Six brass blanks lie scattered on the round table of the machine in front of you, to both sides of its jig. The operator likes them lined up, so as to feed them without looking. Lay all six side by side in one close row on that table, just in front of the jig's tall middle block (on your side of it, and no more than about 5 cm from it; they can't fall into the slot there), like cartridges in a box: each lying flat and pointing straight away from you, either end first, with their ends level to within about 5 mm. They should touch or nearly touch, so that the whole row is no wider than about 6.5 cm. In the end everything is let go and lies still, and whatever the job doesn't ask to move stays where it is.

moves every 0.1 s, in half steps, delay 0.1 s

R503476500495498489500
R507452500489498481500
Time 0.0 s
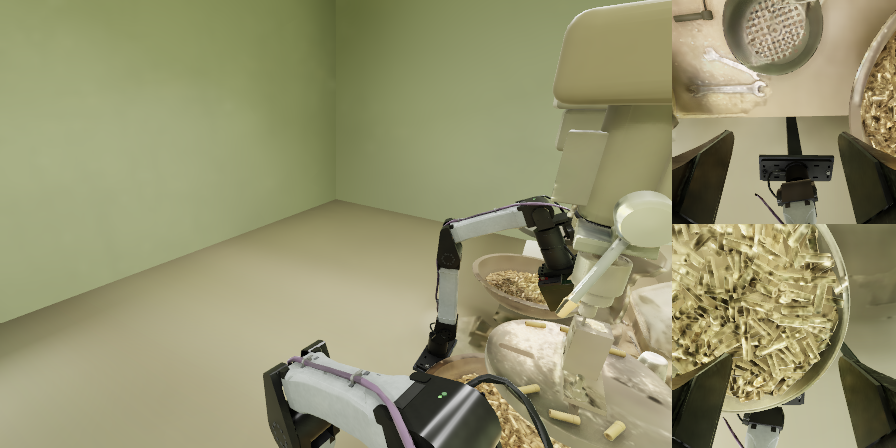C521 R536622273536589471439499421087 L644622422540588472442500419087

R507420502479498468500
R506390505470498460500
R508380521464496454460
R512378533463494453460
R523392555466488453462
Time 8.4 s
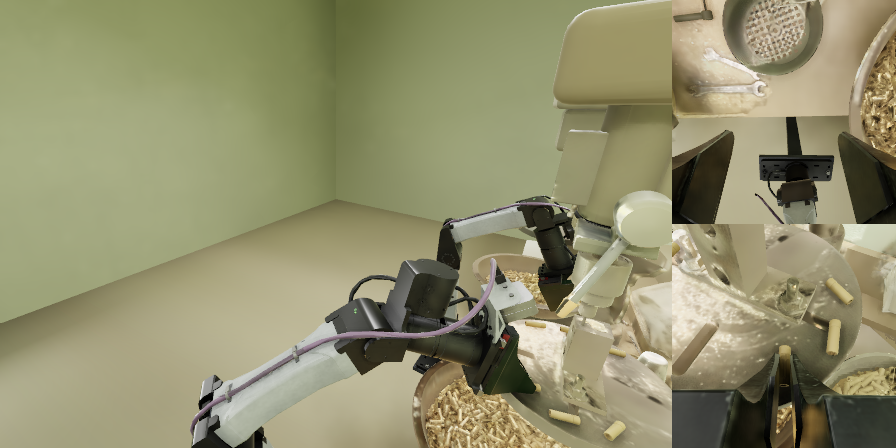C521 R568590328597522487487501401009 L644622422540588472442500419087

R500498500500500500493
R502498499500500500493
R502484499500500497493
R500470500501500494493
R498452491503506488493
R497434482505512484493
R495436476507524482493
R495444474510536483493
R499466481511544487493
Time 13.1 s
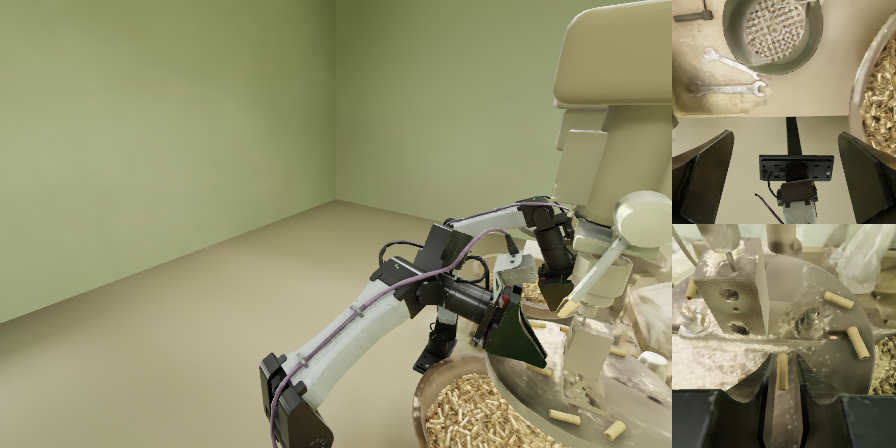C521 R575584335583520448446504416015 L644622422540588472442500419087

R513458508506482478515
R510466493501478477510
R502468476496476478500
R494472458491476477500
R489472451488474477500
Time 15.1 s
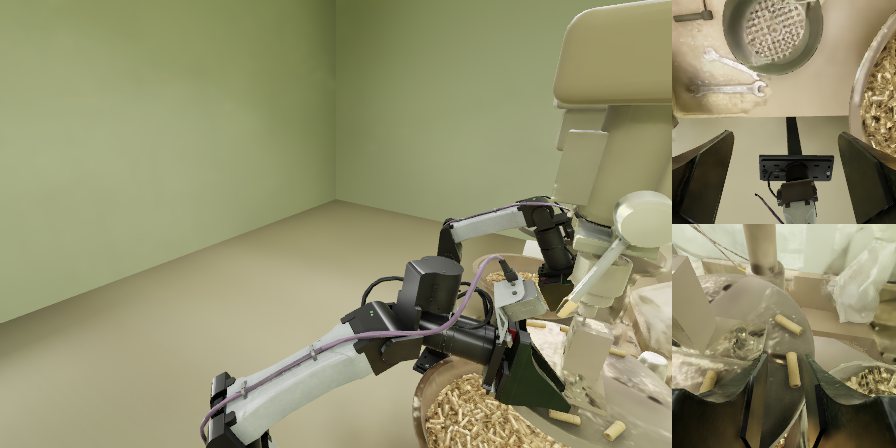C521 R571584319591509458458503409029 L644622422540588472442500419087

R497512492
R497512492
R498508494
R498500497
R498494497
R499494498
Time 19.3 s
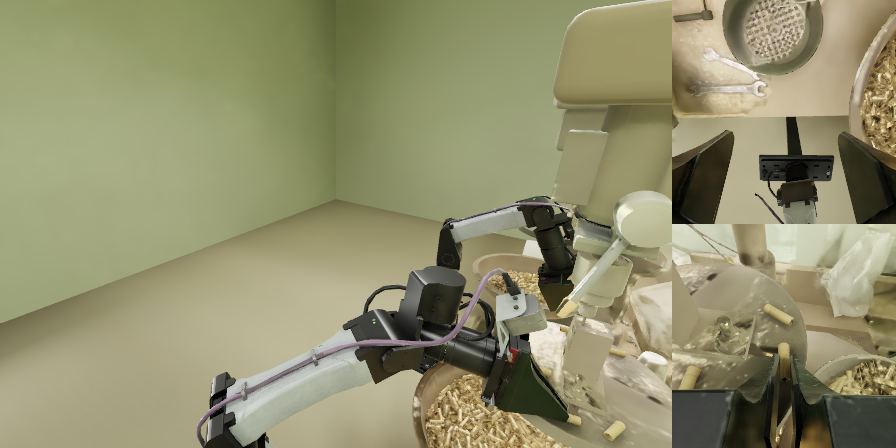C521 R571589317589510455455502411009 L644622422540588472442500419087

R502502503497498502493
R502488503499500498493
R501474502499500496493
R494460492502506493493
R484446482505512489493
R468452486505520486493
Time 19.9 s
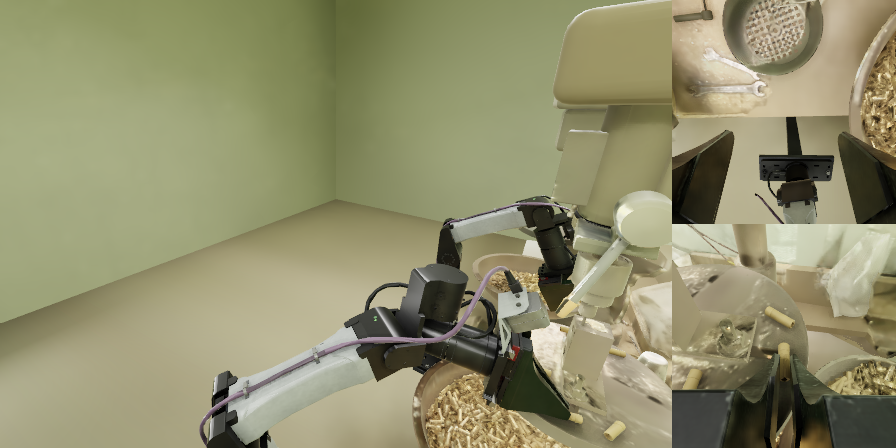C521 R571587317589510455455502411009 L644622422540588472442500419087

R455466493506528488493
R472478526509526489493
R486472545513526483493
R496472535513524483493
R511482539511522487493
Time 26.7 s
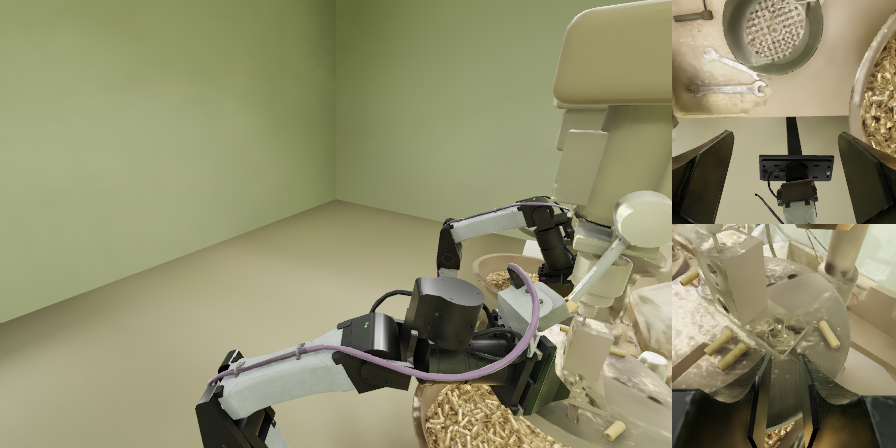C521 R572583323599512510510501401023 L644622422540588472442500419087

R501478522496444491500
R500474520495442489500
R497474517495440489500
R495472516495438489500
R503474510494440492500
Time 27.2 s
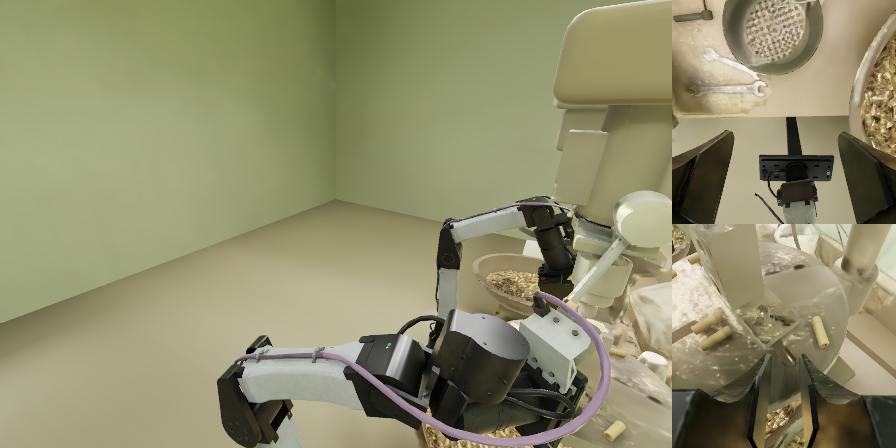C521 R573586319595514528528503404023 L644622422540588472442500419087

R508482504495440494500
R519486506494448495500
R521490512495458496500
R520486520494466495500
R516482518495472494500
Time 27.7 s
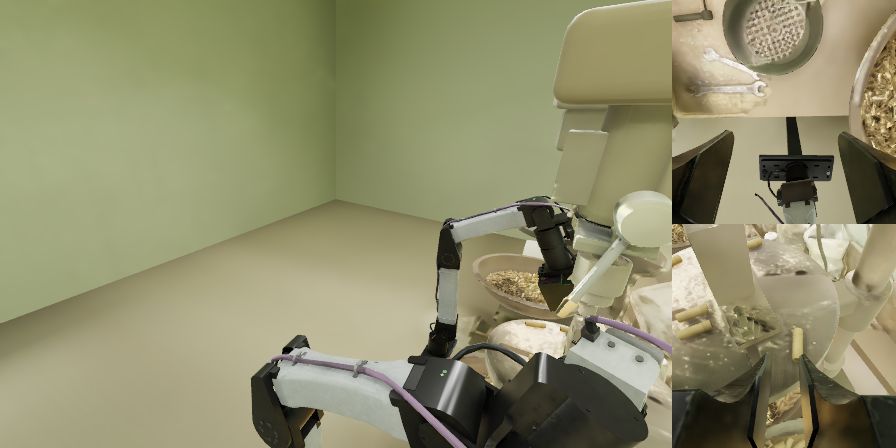C521 R579586313586515549550501413023 L644622422540588472442500419087

R513484518495476494500
R510486517498480494500
R509490516499486496500
R507490512502490496500
R510492510502492496500
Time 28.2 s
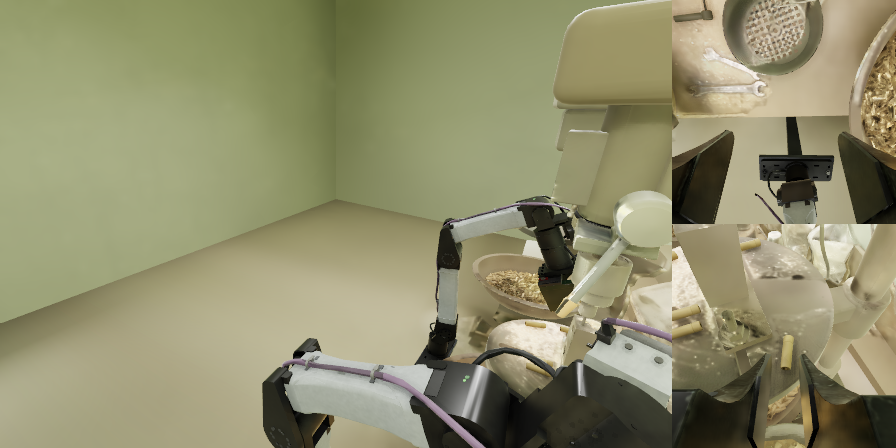C521 R581586312584516552553498415023 L644622422540588472442500419087

R514494505503496498500
R515494504
R514494505
R513496508502494496500
R513496508502494496500
R511494509502492496500
R510490510502492496500
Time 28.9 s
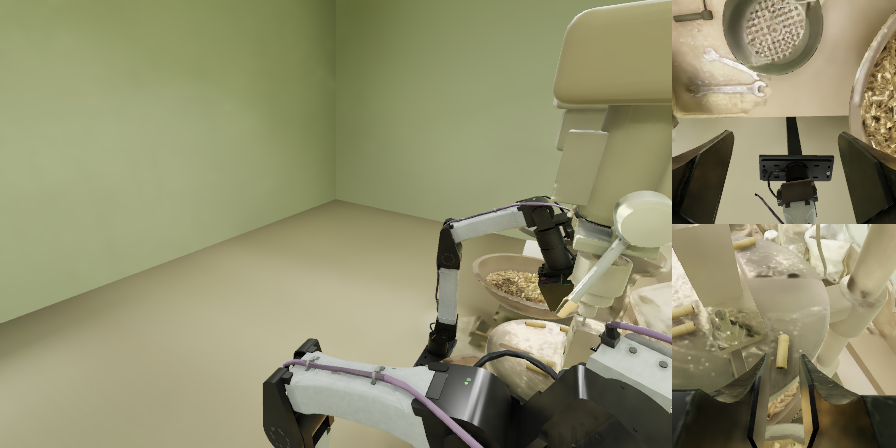C521 R582587312584516551552499415023 L644622422540588472442500419087

R508492511502492496500
R505492511500492497500
R501492512500492497500
R499492508
R496490505
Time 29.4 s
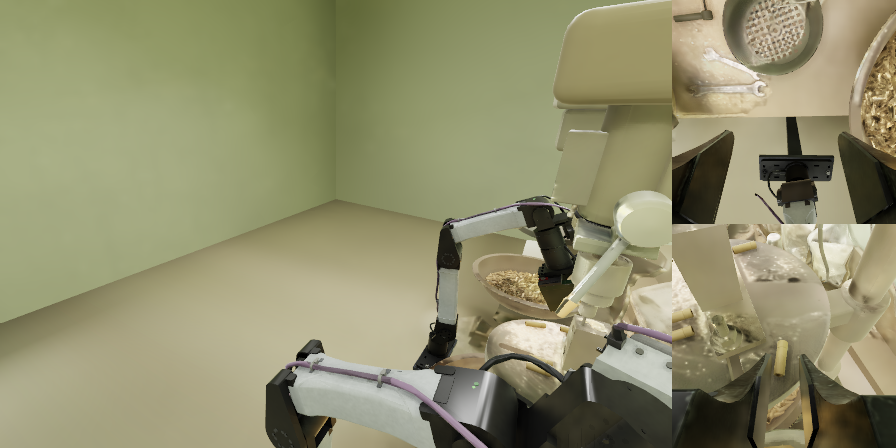C521 R583587312583515553554499416023 L644622422540588472442500419087

R498490504
R497492502
hold
hold
hold
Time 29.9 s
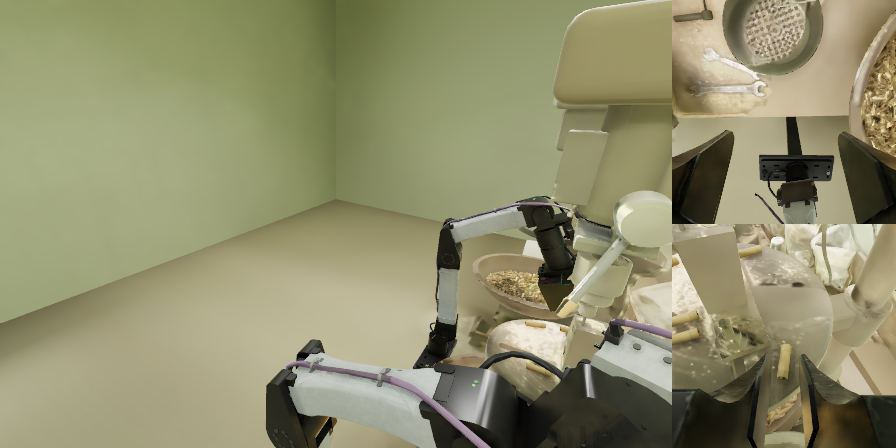C521 R583586313583514555555499417023 L644622422540588472442500419087

R501506502501500502500
R502510503502500503500
R504514505
R504518502502500506500
R503522498503502508500
R502524496503502508500
R501524494503502508500
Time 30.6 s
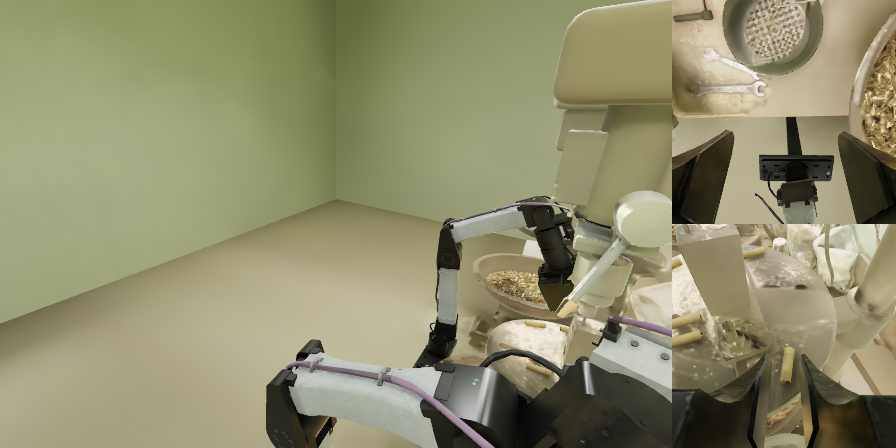C521 R583586314582514555556498417023 L644622422540588472442500419087

R501524494503502508500
R502524496503502508500
R501524494503502508500
R501522494503502508500
R501522494503502508500
R502520496503502508500
R502518496502502506500
R502512496
R500508497
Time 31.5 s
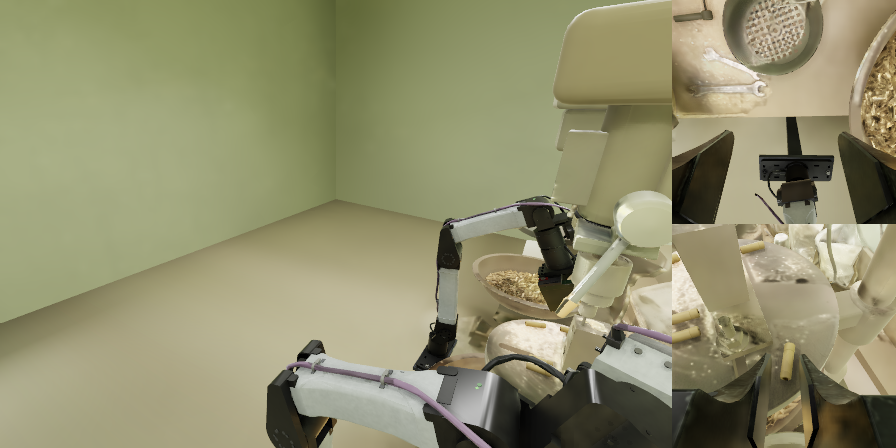C521 R583588314582515556556501417023 L644622422540588472442500419087

R500502497
hold
hold
hold
hold
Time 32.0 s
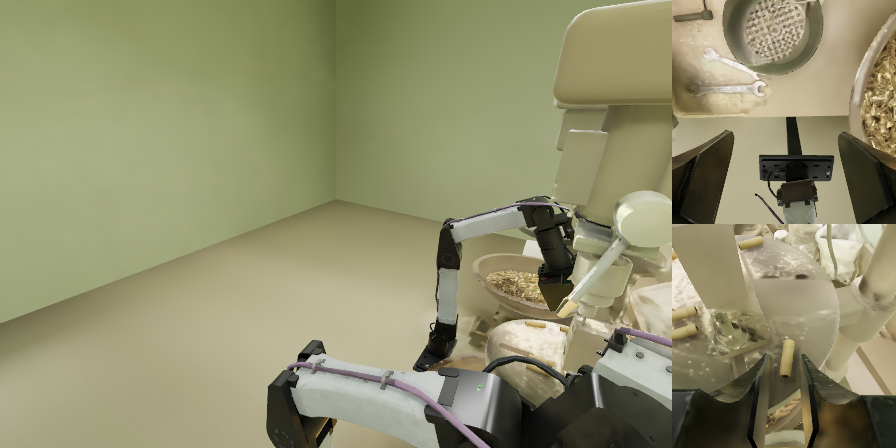C521 R583589314582516555556502417023 L644622422540588472442500419087

R500508497501500502500
R499518498504500505500
R500514500504500505477
R500506503501500502477
R500504503501500502489
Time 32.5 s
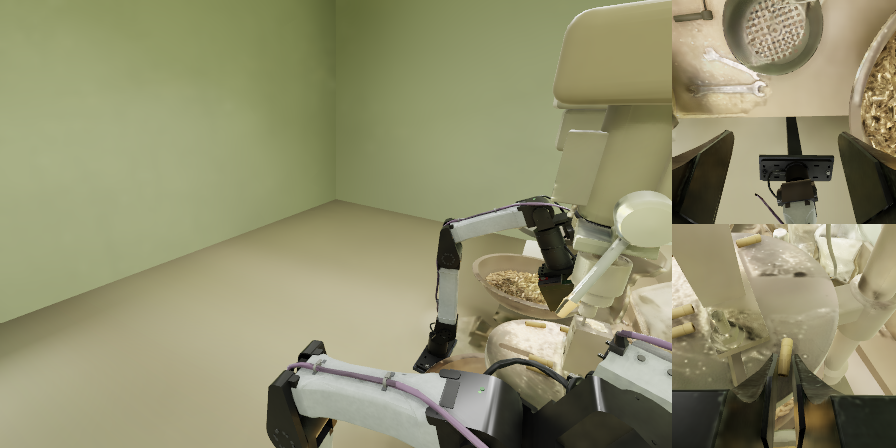C521 R584590313582516555556502417011 L644622422540588472442500419087

R500504500503500500492
R500490500500500497492
R500476500498500494492
R499456496495504489492
R500436490494510485492
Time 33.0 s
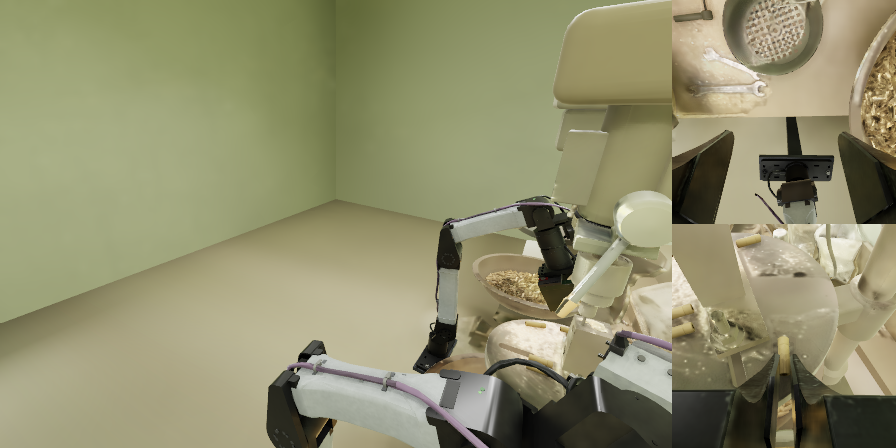C521 R584590313582516555556502417009 L644622422540588472442500419087

R484438485497518485493
R467448482499526488493
R450458492503534490493
R437462509503540490493
R445462523503544490493
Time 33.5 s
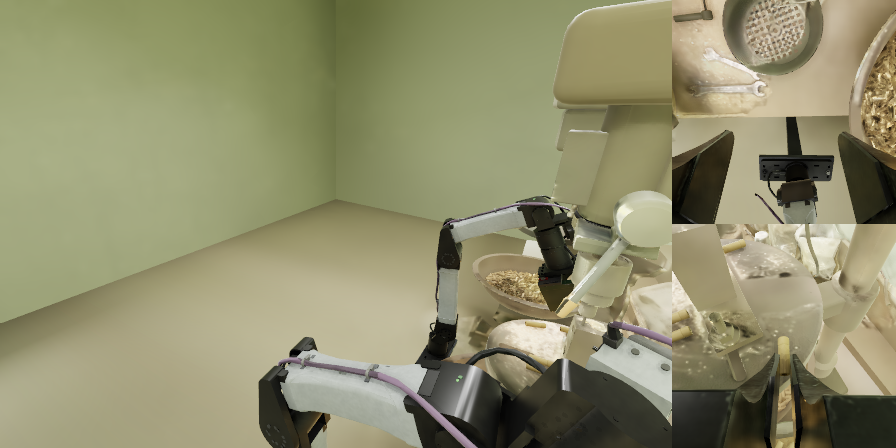C521 R580587311588516544545502411009 L644622422540588472442500419087

R459462522503548490493
R477468517504552492493
R489476498506558495493
R493478483506564495493
R490480473508568494493
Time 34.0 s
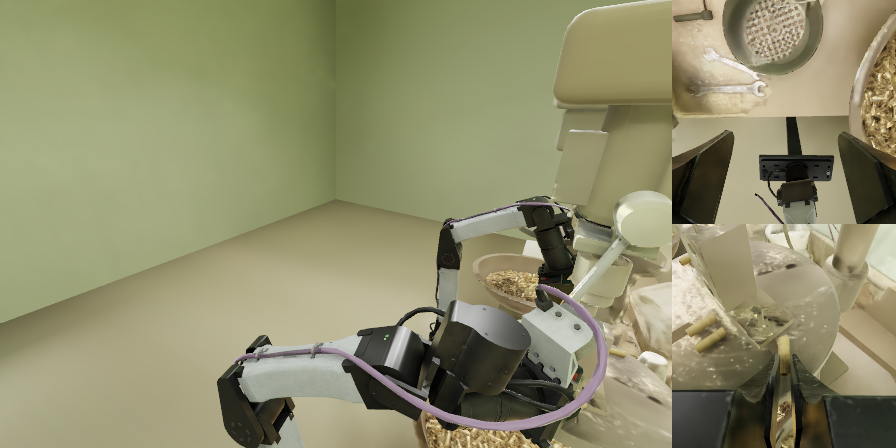C521 R573585317596517524524502403009 L644622422540588472442500419087

R486478481507562492493
R483474487507554490493
R486470495506548488493
R488468497508546487493
R488468501508544484493
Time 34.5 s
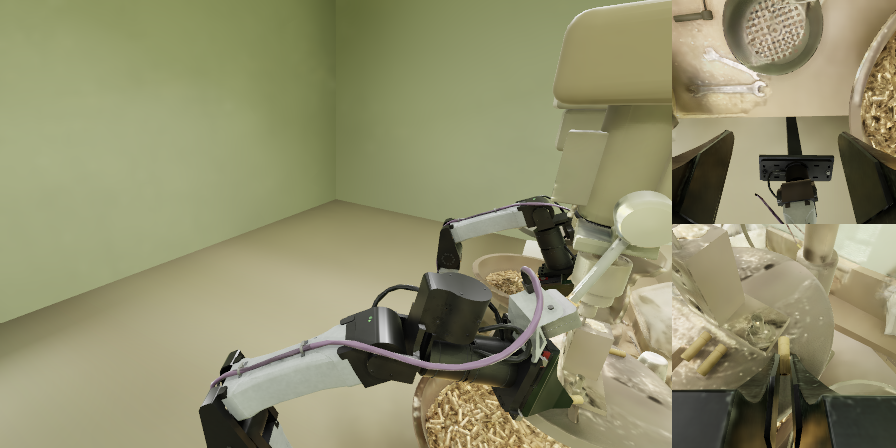C521 R573585320598518495495502400009 L644622422540588472442500419087

R488466501508544484493
R490466503510544483493
R494466505511546482493
R499468508513546483493
R498466511514548482493
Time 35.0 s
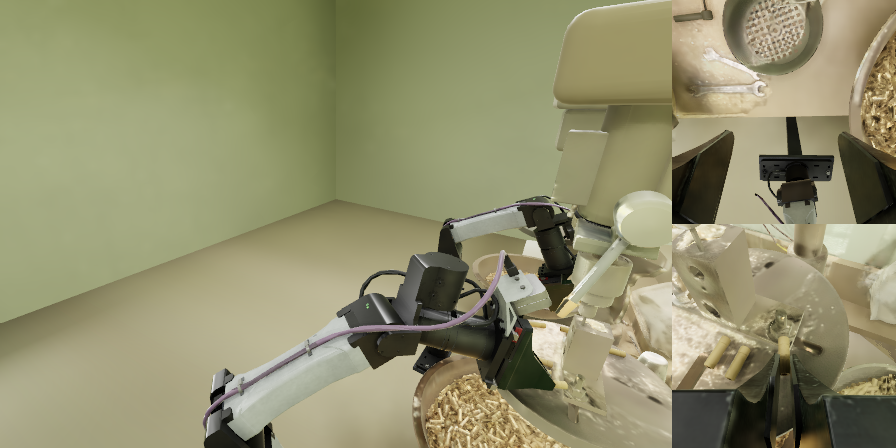C521 R572586327596518477477500403009 L644622422540588472442500419087

R498462514513550481493
R495462516511550482493
R499466526511550482493
R502472533510550483493
R509476536509540486493
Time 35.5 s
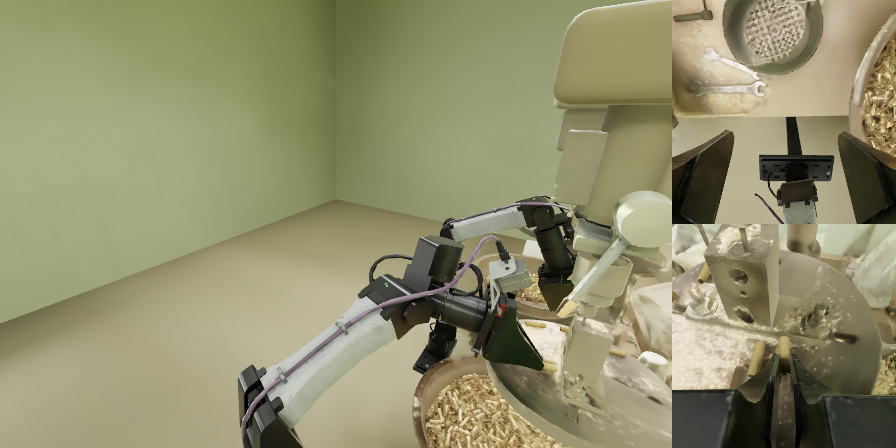C521 R575587337589517457457500410009 L644622422540588472442500419087

R508478528508532487493
R506474518508524487493
R498476511509516489493
R498484504507510492493
R497492500504504495493
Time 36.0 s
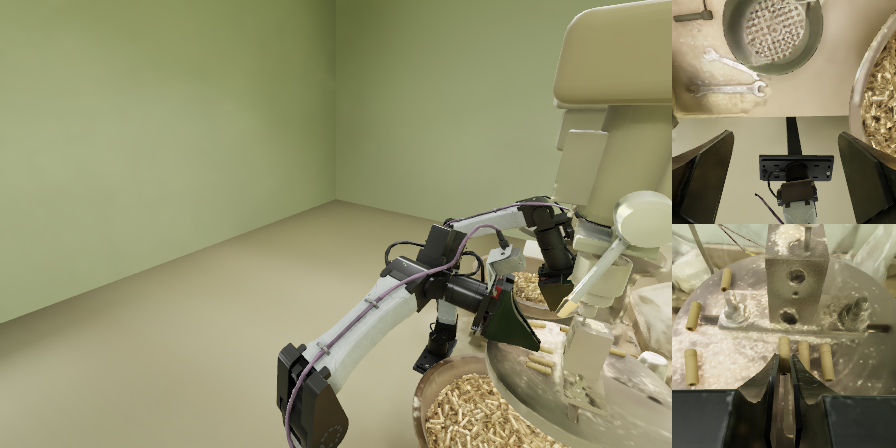C521 R580587345583515446446500416008 L644622422540588472442500419087

R499496498503502498493
R501500502502500499493
R504506502501498502493
R505506504
R503508500
R500510497500498503493
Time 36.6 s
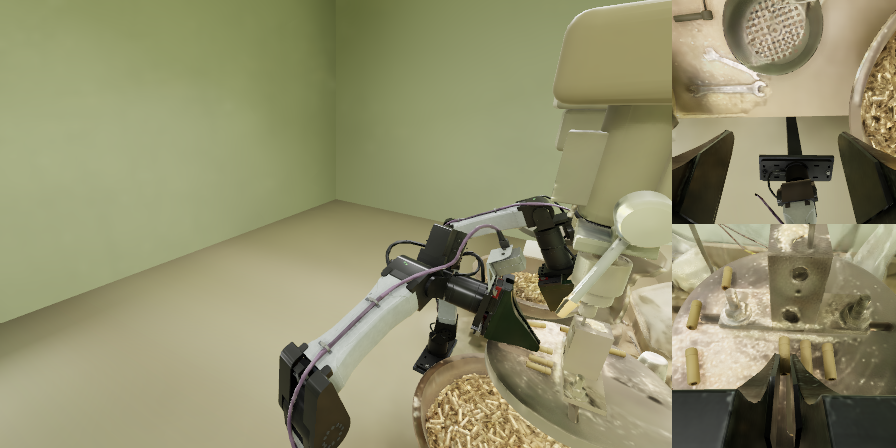C521 R580588345583516446446500416008 L644622422540588472442500419087

R500508497
R499500498503500498493
R499496496
R499496496
R499494496
R499494496
R498494497
R498494497
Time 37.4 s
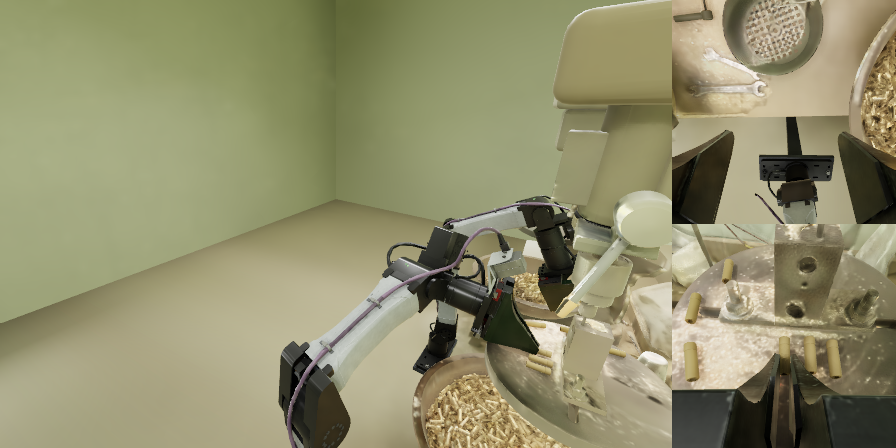C521 R580589346583517447446498416008 L644622422540588472442500419087

R498494497
R499494498
R499494498
R499494498
R499494498
R497496500
R498496501
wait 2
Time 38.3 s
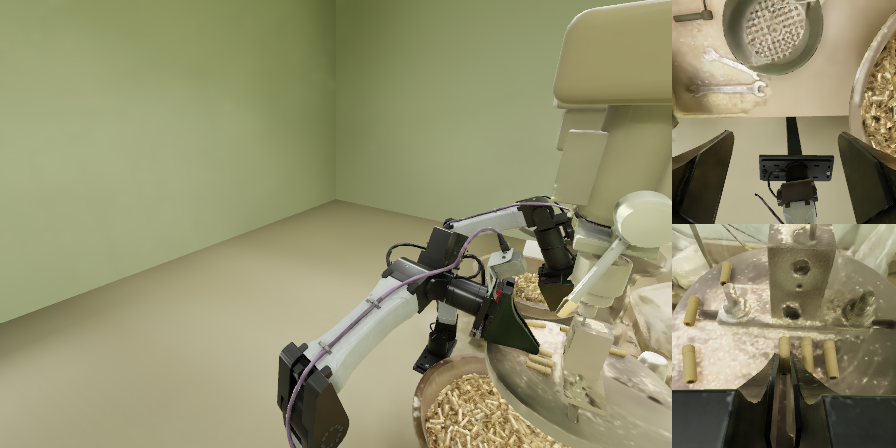C521 R580589345583516447446500416008 L644622422540588472442500419087

hold
R500500500498498501514
R500502500498498501506
R498500501
R500498503500498500500
R500488503500498497500
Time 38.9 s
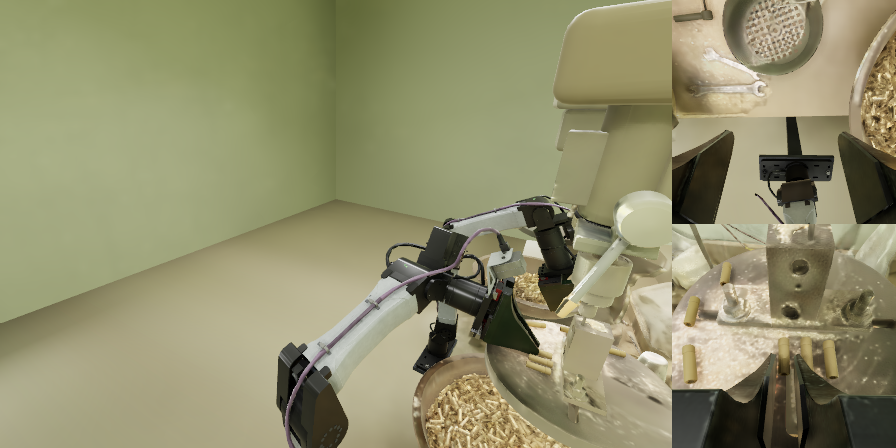C521 R580589345583516447446500416014 L644622422540588472442500419087

R498476504504498495500
R498464511507492492500
R499452518510486490500
R510460530508478497513
R520474540504472502513
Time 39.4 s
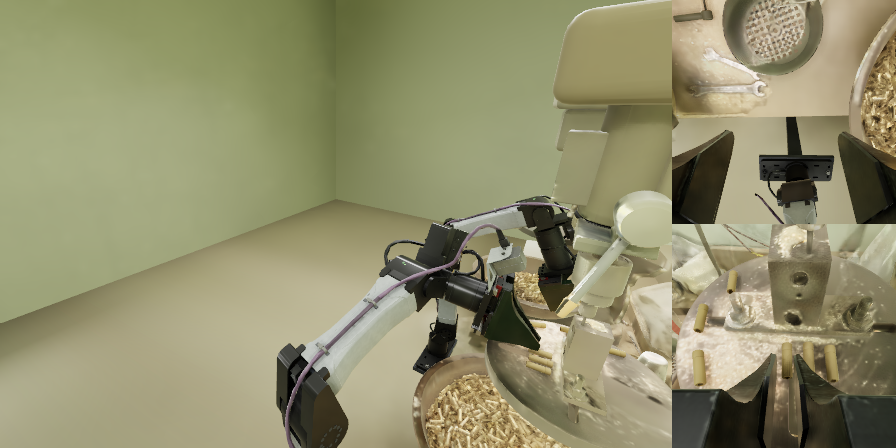C521 R580586346585516449448505415016 L644622422540588472442500419087

R530490555500464510508
R541508569496458515500
R537514560493466515500
R536522556490470517500
R532520551489472515500
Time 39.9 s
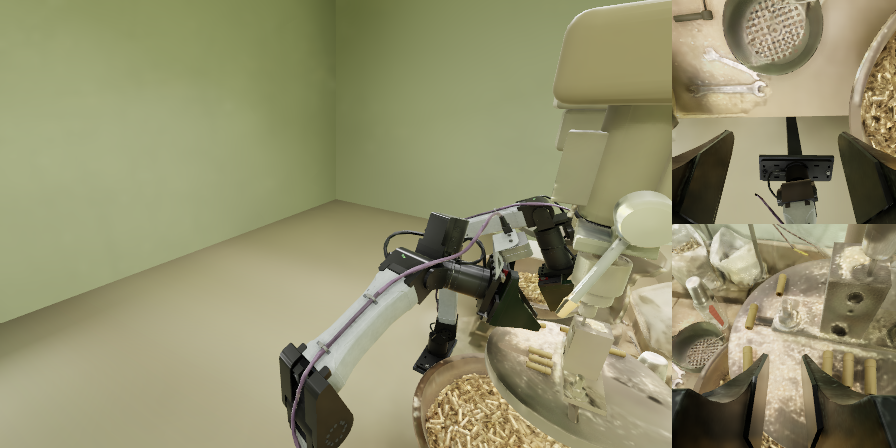C521 R584583354593519467465509407026 L644622422540588472442500419087

R530516545491474514500
R527514537489478513500
R527512530491482511500
R524510527492486509500
R522510523492488509500
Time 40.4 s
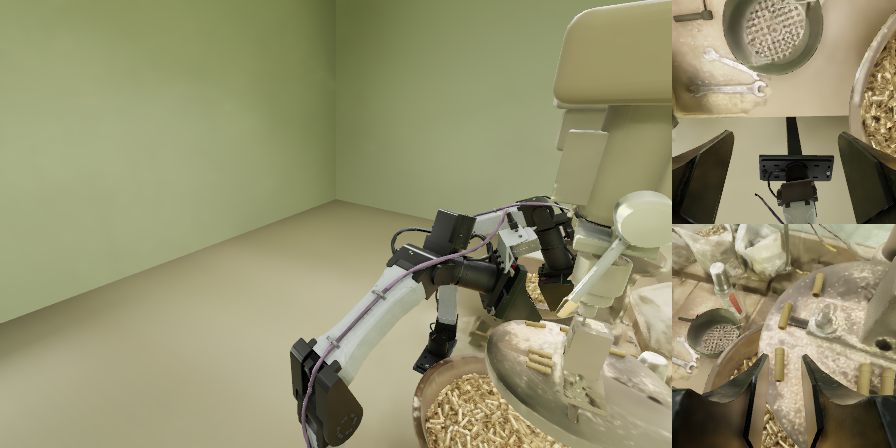C521 R588583361595522478476508403026 L644622422540588472442500419087

R519512519492490509500
R516516508492496509500
R512522499490502507500
R511526495490506507500
R511526495490506507500
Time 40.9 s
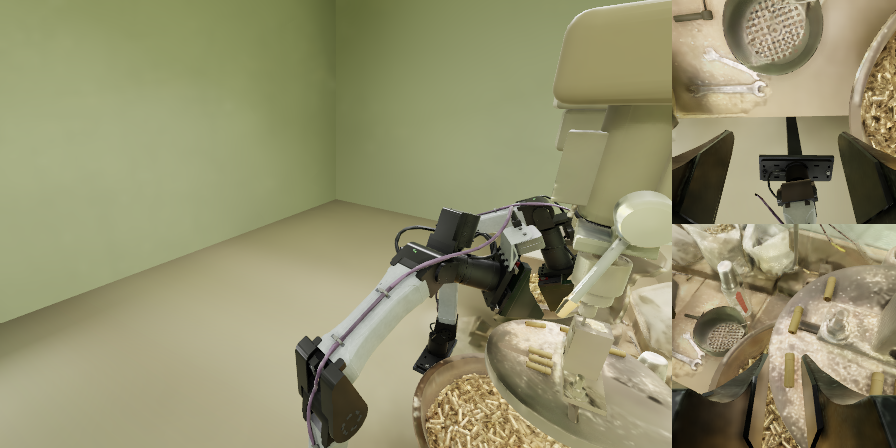C521 R590583363596523481479508403026 L644622422540588472442500419087

R511526495490506507500
R509524496492506506500
R510524497492506506500
R510522497492506506500
R509518498492504506500
R509516498494502505500
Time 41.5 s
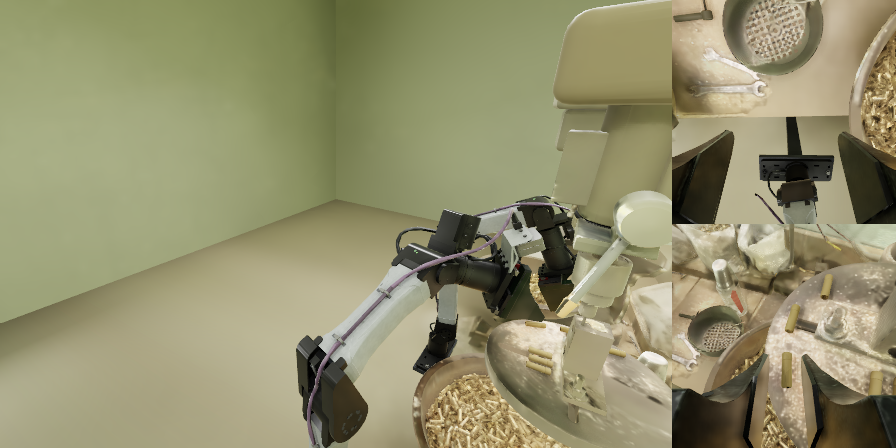C521 R591584362595523479477506403026 L644622422540588472442500419087

R504510499495502504500
R500504497
hold
hold
hold
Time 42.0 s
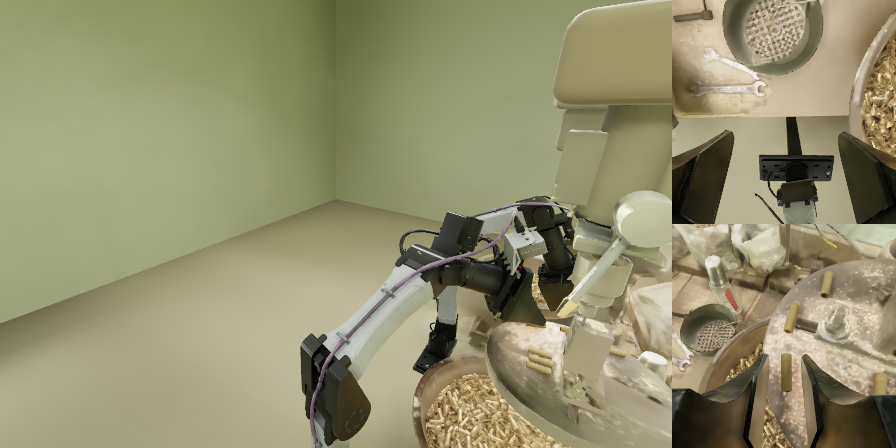C521 R591586362594524477475504403026 L644622422540588472442500419087

hold
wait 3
R497504500500498500495
R499510498500500503495
R499510498
R499510498500500503500
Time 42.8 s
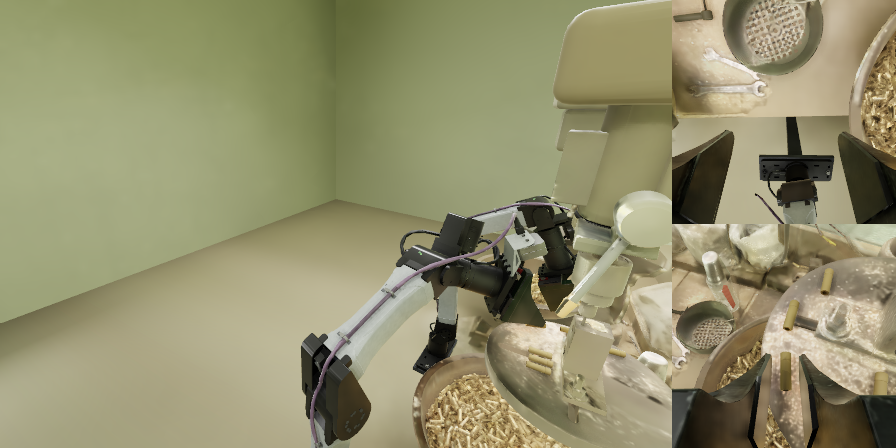C521 R592587362594525477475502403022 L644622422540588472442500419087

R500514500498498504500
R500514500
R500512500
R498508501
R498506501
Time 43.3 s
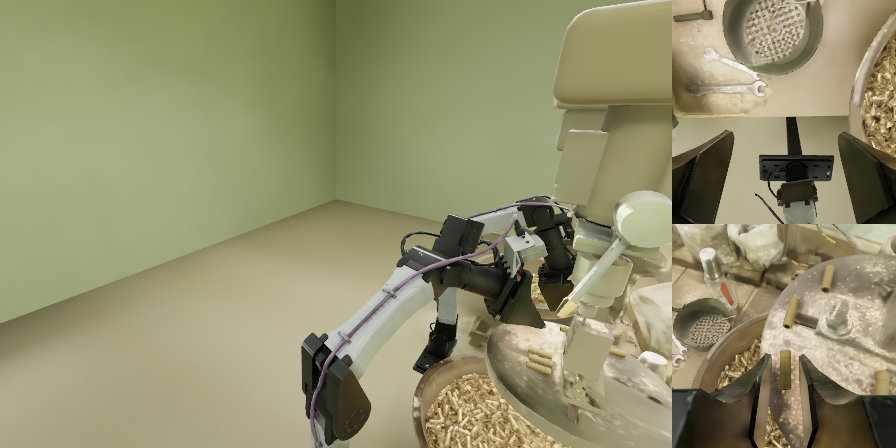C521 R592588362594526477475501403022 L644622422540588472442500419087

R498506501
R500506500
R498506501
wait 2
R497496500
hold
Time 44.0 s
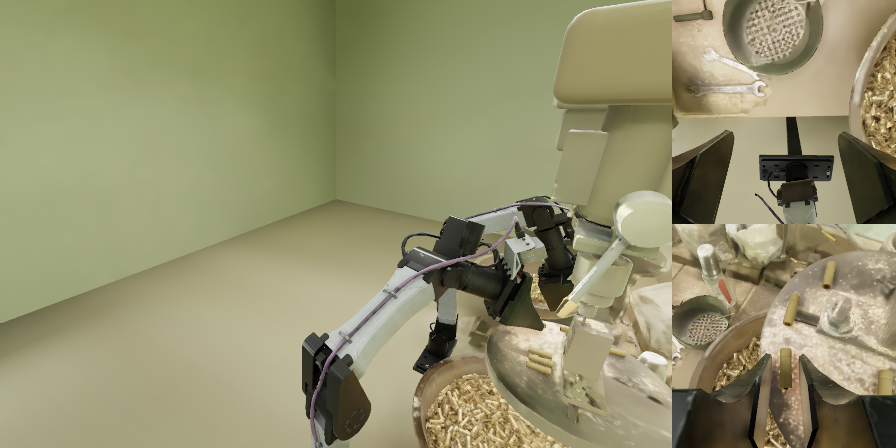C521 R592590362593527476475500403022 L644622422540588472442500419087

R497496500
hold
hold
hold
hold
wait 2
